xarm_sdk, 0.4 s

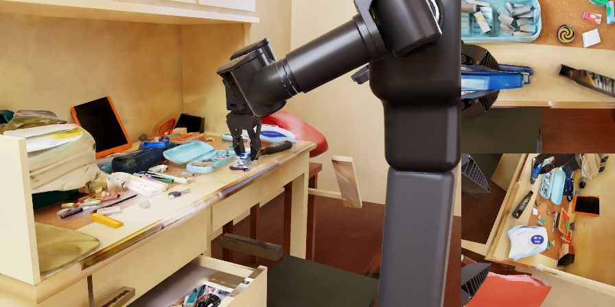R 264 -440 402, 76 31 -57, 38 -92 0, 94. L 453 -53 211, 0 -26 -97, -100 -2 0, 28. Camera -146 1137 528, 47 -85 -23, -88 -48 0
right.set_servo_cartesian([264.0, -440.0, 402.0, -179.7, -54.9, 22.2])
right.set_gripper_position(850)
left.set_servo_cartesian([453.4, -53.1, 210.6, 179.7, -15.0, -89.0])
left.set_gripper_position(248)

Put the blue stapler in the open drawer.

left.set_servo_cartesian([454.3, -51.4, 222.6, 179.7, -15.0, -89.0])
left.set_gripper_position(0)
